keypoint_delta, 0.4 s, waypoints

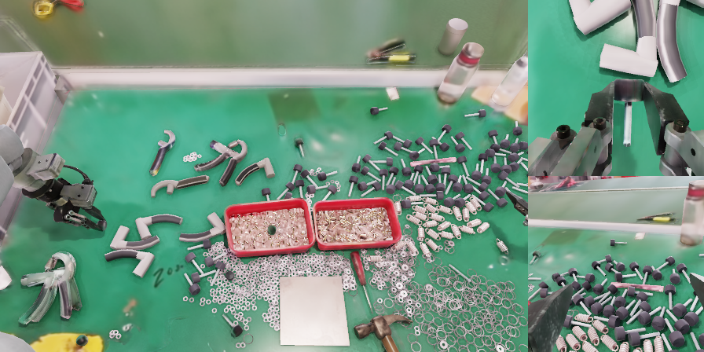R 544 686 422, -35 28 90, 93 0 36, 88. L -387 832 405, 36 93 -5, -9 -2 -100, 22. Camera 904, 0 84 55, 100 0 0

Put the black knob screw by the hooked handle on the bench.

L599454551502501522501499477
